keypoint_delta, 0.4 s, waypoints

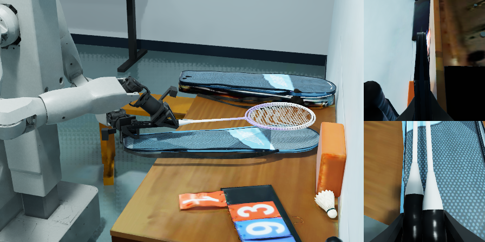R -26 801 1659, 73 67 9, 11 0 -99, 44. L -166 855 1640, 43 0 -90, -1 100 -1, 10. Camera 881, 0 43 90, 100 0 0

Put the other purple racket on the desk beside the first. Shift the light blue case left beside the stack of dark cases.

R501492498509497456499497543 L500500503502491501502512500
